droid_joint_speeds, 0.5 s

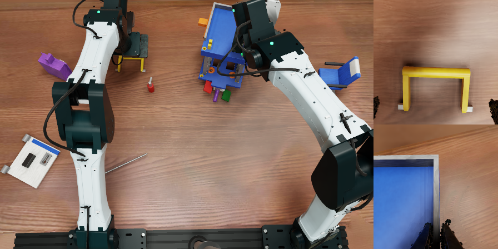R joints 22 107 93 -37 25 28, 486 -139 216, 68 -19 -71, -28 -96 -1, 5. L joints -4 141 123 -57 0 -2, 541 211 65, 28 -2 -96, -4 -100 1, 89. Camera 18 46 899, 33 -1 -95, -3 -100 0

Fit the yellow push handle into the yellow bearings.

[0.00, 0.01, 0.01, -0.02, 0.01, 0.00, 0.79, 0.00, 0.04, -0.02, 0.06, 0.01, 0.00, 0.00]
